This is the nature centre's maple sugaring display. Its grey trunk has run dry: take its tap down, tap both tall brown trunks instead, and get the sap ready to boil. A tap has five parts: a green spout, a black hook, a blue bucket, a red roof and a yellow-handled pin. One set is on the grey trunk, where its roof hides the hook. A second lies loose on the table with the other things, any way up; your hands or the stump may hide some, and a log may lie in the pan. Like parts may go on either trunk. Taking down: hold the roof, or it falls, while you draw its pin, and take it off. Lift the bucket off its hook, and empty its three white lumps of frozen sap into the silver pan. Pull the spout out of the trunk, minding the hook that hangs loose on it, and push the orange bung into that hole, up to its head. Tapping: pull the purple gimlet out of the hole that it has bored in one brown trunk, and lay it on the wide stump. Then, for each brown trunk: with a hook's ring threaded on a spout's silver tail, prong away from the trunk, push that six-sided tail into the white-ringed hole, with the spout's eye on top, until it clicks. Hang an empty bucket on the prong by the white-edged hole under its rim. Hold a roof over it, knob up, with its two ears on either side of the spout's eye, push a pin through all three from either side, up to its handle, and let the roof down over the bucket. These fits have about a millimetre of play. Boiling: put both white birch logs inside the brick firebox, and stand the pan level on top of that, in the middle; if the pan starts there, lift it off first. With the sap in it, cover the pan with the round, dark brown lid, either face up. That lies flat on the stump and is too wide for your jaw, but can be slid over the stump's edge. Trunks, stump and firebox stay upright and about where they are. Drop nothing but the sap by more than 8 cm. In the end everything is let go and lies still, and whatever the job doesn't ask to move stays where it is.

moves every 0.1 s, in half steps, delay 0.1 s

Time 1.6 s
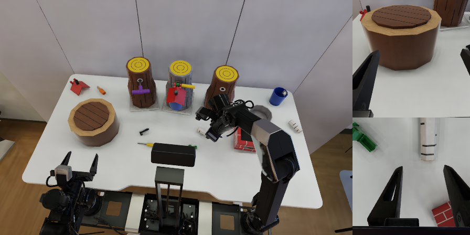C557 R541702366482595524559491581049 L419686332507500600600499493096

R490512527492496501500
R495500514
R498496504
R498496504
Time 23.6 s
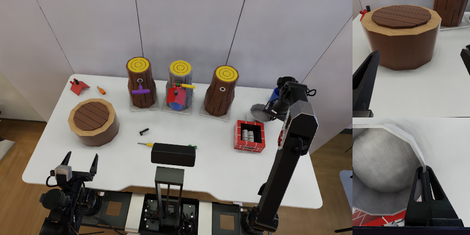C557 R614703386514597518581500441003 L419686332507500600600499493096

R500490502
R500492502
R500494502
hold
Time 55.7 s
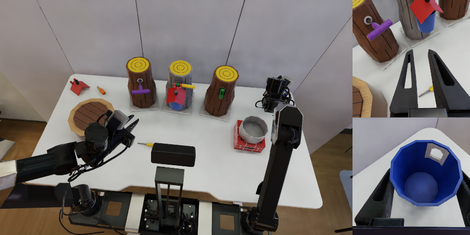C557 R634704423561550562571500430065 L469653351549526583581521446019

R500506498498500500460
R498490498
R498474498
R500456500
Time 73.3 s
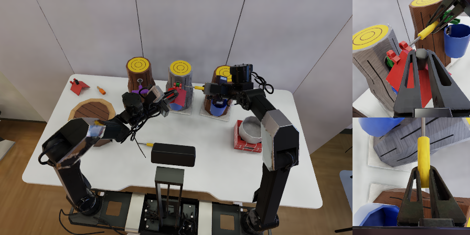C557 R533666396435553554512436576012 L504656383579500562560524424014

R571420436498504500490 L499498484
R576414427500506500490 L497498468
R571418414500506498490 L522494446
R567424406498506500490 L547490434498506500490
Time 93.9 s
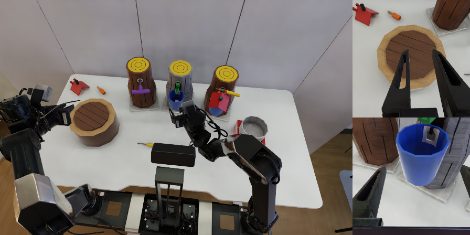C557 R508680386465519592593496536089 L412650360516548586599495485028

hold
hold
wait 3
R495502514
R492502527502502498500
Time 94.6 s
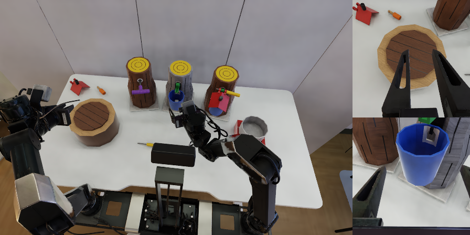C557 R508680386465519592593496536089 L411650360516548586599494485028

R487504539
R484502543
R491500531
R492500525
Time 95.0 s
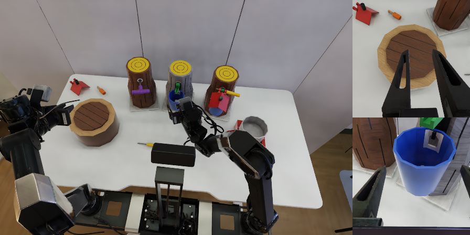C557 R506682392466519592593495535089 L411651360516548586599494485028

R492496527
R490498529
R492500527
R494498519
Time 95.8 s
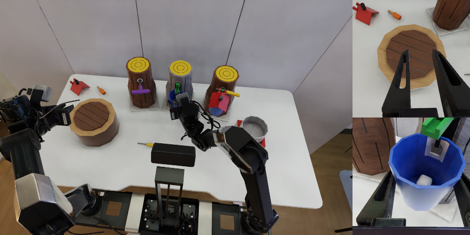C557 R504683397466520592593495535063 L411651360516548586599494485028

R500494504502500500460
R500494504500500500460
R500486504
R500480502502500502490
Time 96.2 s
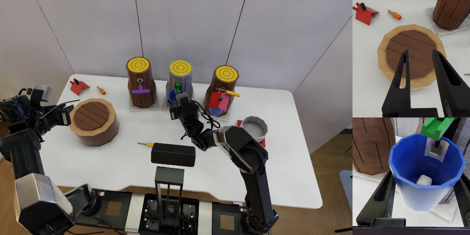C557 R504683397466521592593495535063 L411651360516548586599494485028

R502478502
R502474502
R502476502
R502478502
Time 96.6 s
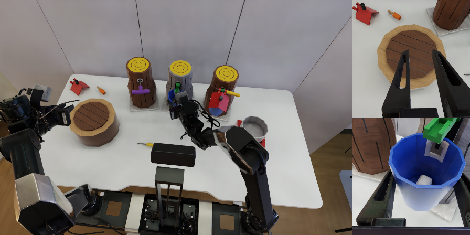C557 R504682397466522592593494536063 L411651360516548586599494485028

R502482502
R504484502
R504484502
R502484502
R502490500
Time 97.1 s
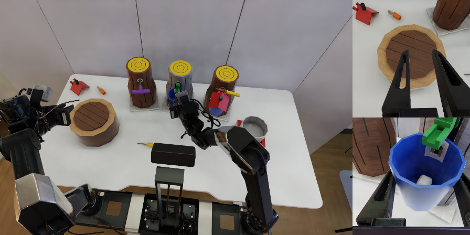C557 R504681397466521592593495536063 L411651360516548586599494485028

R502494500
R502494500
R502496500
hold
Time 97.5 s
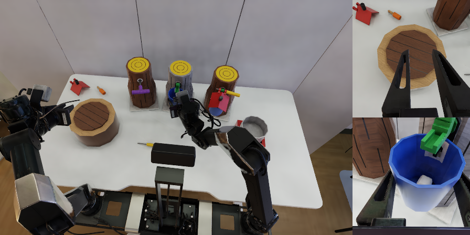C557 R504680397466520592593495536063 L411651360516548586599494485028

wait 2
R502504500
R506506500
R506508498
R506508498
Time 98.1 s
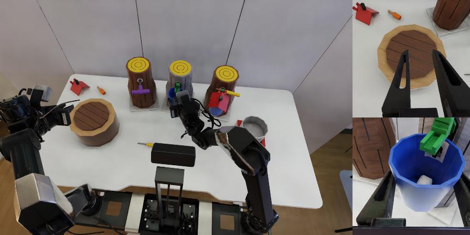C557 R504680397466519592593495536063 L411651360516548586599494485028

R504506496
R501506492
R499510486
R496512480
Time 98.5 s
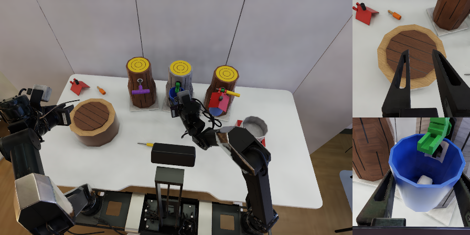C557 R505679397467518593594496534063 L411651360516548586599494485028

R492512479
R490514477496496498490
R491514483496496498490
R493514489496498498490
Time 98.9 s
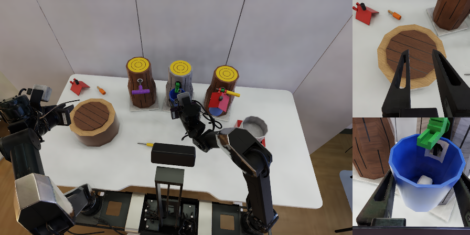C557 R505678395467517593594495534063 L411651360516548586599494485028

R495514492
R493514493496496496490
R493514491496496496490
R493516491496496498490
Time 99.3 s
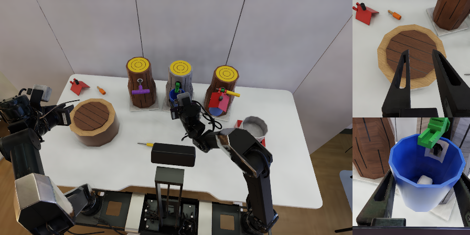C557 R505678395467517593594495534063 L411651360516548586599494485028

R496514494
R498510496
R498508498
R498506498
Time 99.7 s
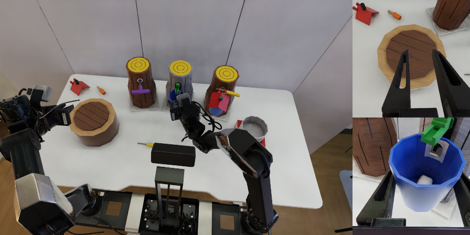C557 R505679394466518592594495535063 L411651360516548586599494485028

R498506500
R500504500
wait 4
R499500484
R495500466
R498494446
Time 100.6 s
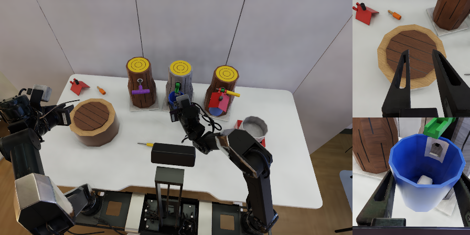C557 R504681392466520592593495535063 L411651360516548586599494485028

R503484436
R521476414
R535472395
R570474396493510493490
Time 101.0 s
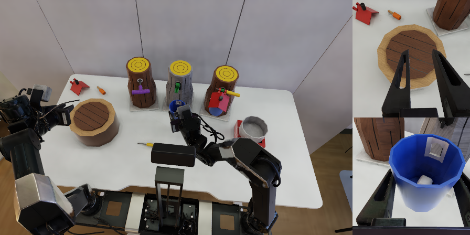C557 R506680378467520592593495535063 L411651360516548586599494485028

R595480408487518483490
R620488446480528472490
R632492475477536466490
R637486481477540466490
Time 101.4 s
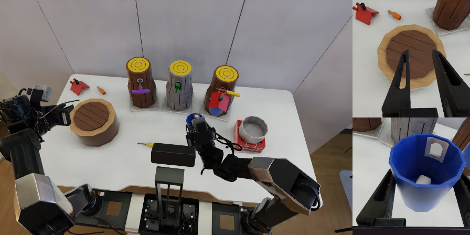C557 R523678363481532593596486525063 L411651360516548586599494485028

R630476473479536468490
R627468461481534469490
R627466453482532471490
R622462442484528471490
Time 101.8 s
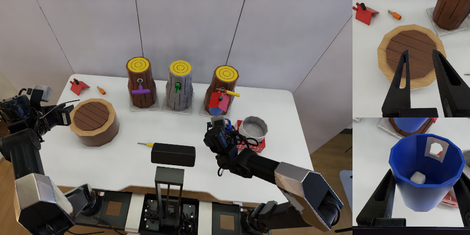C557 R554678356519550584592460503063 L411651360516548586599494485028

R617460436486528471490
R613460433484526471490
R613462433484524471490
R614490473488518477490
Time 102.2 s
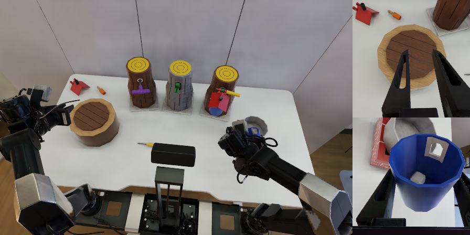C557 R577672343546554571580440494063 L411651360516548586599494485028

R615520511493514485490
R602548540497512492490
R583558555495508492490
R549538554482498477490
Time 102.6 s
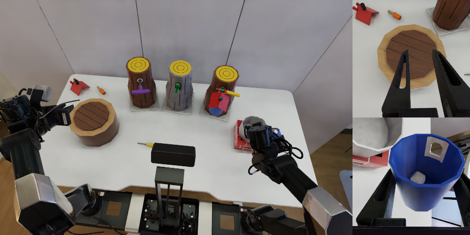C557 R596676347554552566573432494063 L411651360516548586599494485028

R524518544467488463490
R503500538463482459490
R495488535464482459490
R489486533464480459490
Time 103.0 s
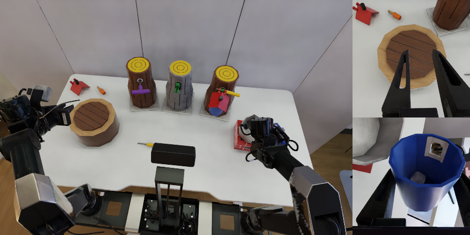C557 R601680355562552559553417518063 L411651360516548586599494485028

R489486531464480457490
R488488525471488462490
R486490521475494468490
R484490519477496468490
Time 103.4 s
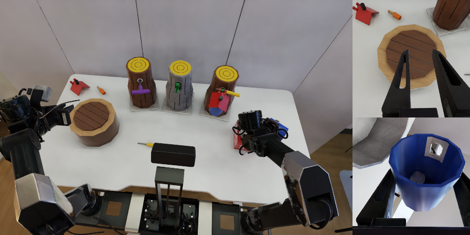C557 R599678359570547554525413543063 L411651360516548586599494485028

R483490517479498470490
R483492515477498470490
R483490515477498470490
R483492515475496470490
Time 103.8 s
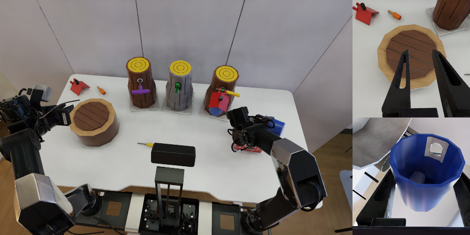C557 R597677361579539548506418557063 L411651360516548586599494485028

R483492515474494472490
R483494515472492476490
R485494515472492476490
R485494515472492476490
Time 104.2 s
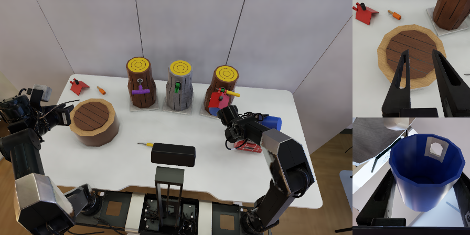C557 R594677363583533545491429570063 L411651360516548586599494485028

R485496515472492478490
R485494515474492480490
R487494513474492482490
R493494509485496489490
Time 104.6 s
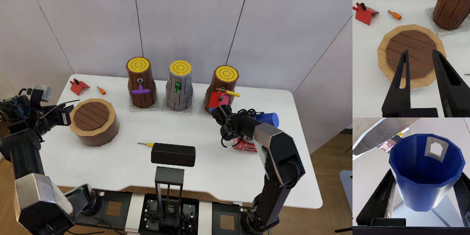C557 R592676365585529543475450583063 L411651360516548586599494485028

R497494506
R498494504
R498496504
R498496502
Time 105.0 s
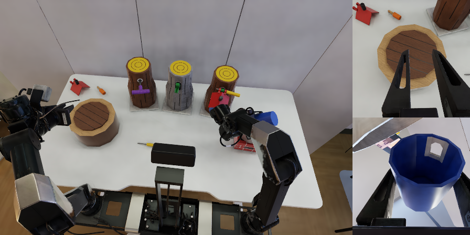C557 R591676366586528543473454585063 L411651360516548586599494485028

R498496502
R498496502
hold
hold
hold
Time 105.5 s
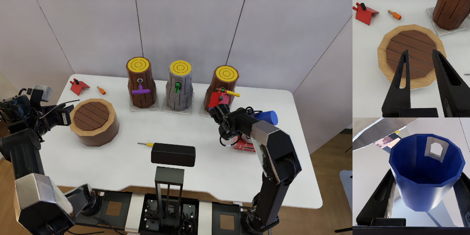C557 R591676366586528543473454585063 L411651360516548586599494485028

hold
R502490500511502517490 L492514503491510511496
R502482500523504532490 L486528505482520520500
R504464498536506547490 L477548512468528529489
R502456498543508555490 L471560514461534535491
R502452500545508559490 L469566517457536538488
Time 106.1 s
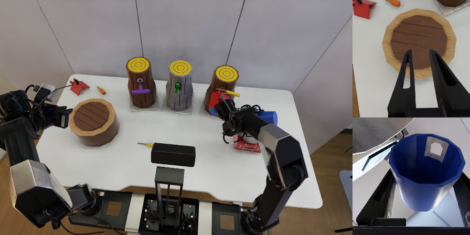C557 R591673366579542546488437577063 L409656360519563576594510468019

R502452500545508561490 L469568517457536538492
R504450498547510562490 L473566516457538538493
R504448498547508562490 L475566516457540538500
R504452498545508561490 L477564516457540538495
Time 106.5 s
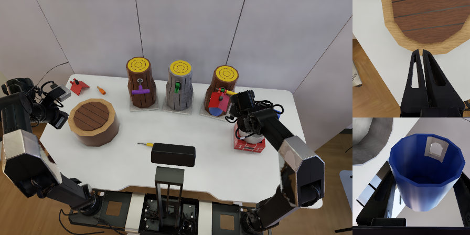C557 R590666367559557557525420554063 L402669362512586550577524440004

R504454496545510561490 L477564516459540537500
R504456496543510561490 L483554513466532531500
R506454496543508561490 L489544511474524522500
R505458494543508559490 L497524506485514511500
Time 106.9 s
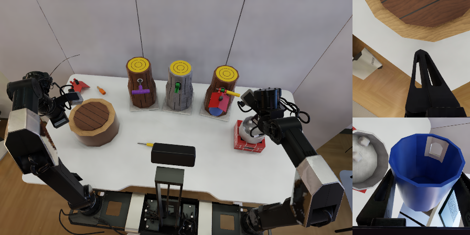C557 R589657367536559572563428527063 L397680364498597525554523419000

R507460493543510559490 L502508504494506502500
R505462494543508561490
R505462494543508561490
R505466492539508555490
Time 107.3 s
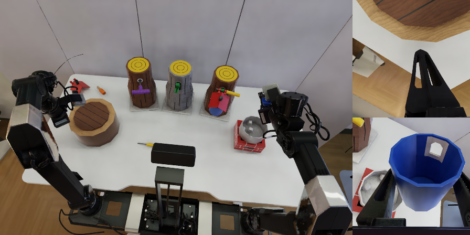C557 R588648368517546587591459504063 L397681364496598521550520416000

R505468492536508551490
R503474494532506542490
R503480494525504534490
R502492496514502519490
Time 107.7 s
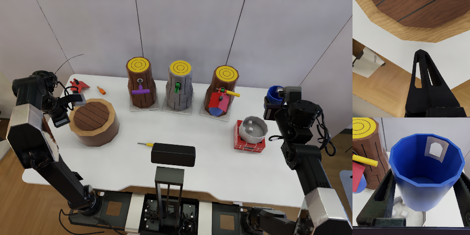C557 R589641367508527596600493493063 L397681364496598521549520415000

R502500496504502504490
R500504496
R500502496
R500502496
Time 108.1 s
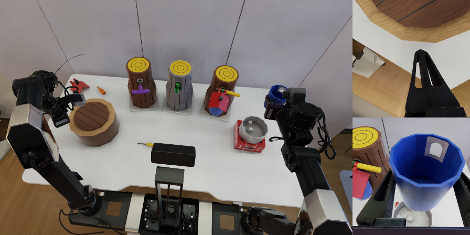C557 R589641367509524597600499492063 L397681364496598521549520415000

R500502496
hold
hold
hold
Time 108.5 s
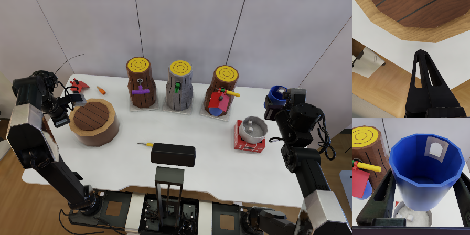C557 R589641367509524597600499492063 L397681364496598521549520415000

hold
L498518502
L498534506502498500500
L498544504
L498544504498500500500
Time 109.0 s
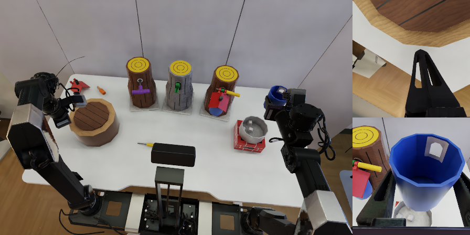C557 R589641367508524597600499492063 L397685366495597522549521416000

L500534504
L500526502
L500514502
L500506500
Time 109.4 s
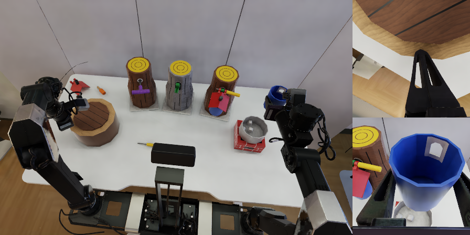C557 R589641367508524597600499492063 L396691366495598521549521415000

L506502505
L515500511
L521502514
L525504514
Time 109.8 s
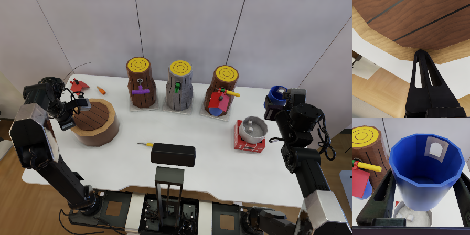C557 R589641367508524597600499492063 L398691367495598521549521415000

L525502514
L525500516
L526502518
L526502518
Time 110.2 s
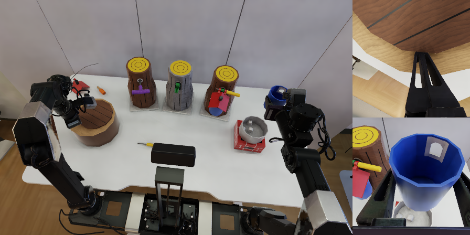C557 R589641367508524597600499492063 L403691369495598521549521416000

L525502516
L525502516
L525502516
L525504516
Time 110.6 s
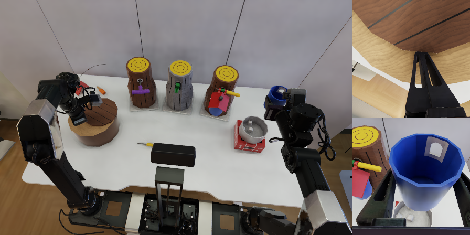C557 R589641367508524597600499492063 L408691372495598522549521416000

L523504514
L521502512
L506484503
L494466498
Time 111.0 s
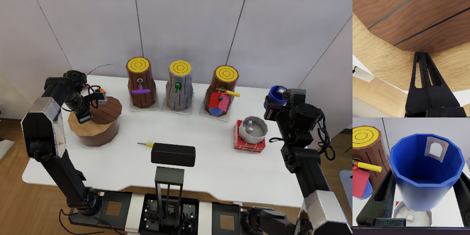C557 R589641367508524597600499492063 L412691375495598521549521415000

L488456497
L486456497
L490474499
L494492502
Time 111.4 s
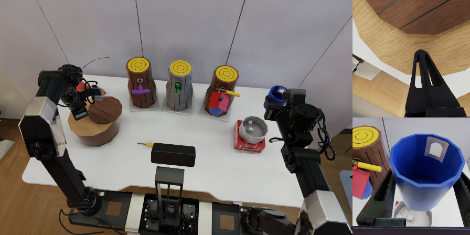C557 R589641367508524597600499492063 L410683374495598521548521415000

L496502500
L498504500
hold
hold
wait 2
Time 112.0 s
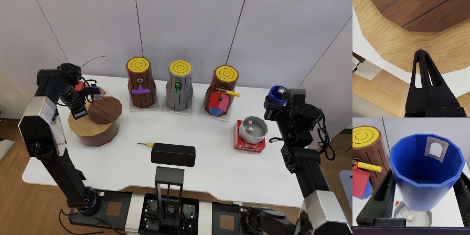C557 R589641367508524597600499492063 L410682374495598521549521415000

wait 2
L514486501510494505514
L530472502523490510509
L564448499542486521520
L584430497554480528514
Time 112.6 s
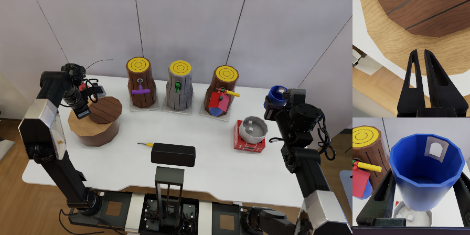C557 R589641367508524597600499492063 L412681375490596526553527420010

L602442496561484529508
L606464495563484531500
L608516493559484531511
L612562497553484534511
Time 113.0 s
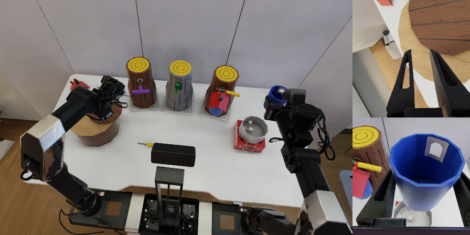C557 R589641367508524597600499492063 L427669375461572558557568453023

L602592496543484535506
L594600498539486535500
L568580498525490530500
L552562500510496525500
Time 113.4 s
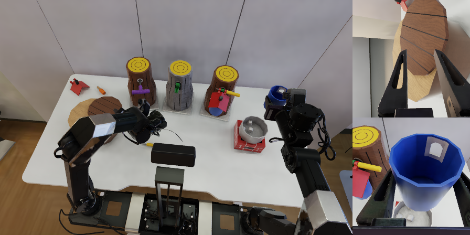C557 R589641367508524597600499492063 L445680375440536571548587497033

L528528504505498514500
L516512501499502508500
L506500500
L506496500
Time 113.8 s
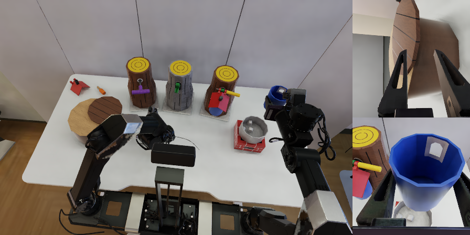C557 R589641367508524597600499492063 L450689375434526570537593501033

L504496500
L504496500
hold
hold
hold
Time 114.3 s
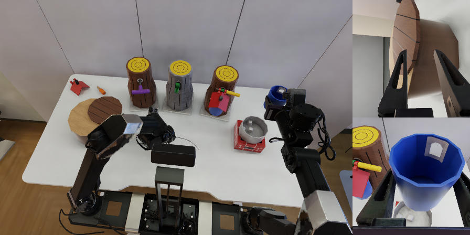C557 R589641367508524597600499492063 L451689375434526571537593501033

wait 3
L491502511500498500500
L482504522500496500500
L473506532502494496500
L467510537502492498500
L468508531504494498500
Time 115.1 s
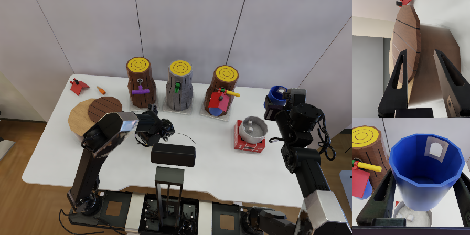C557 R589641367508524597600499492063 L449689380434526570537593501033

L472510524
L475508518
L477508516
L483504507500496498467
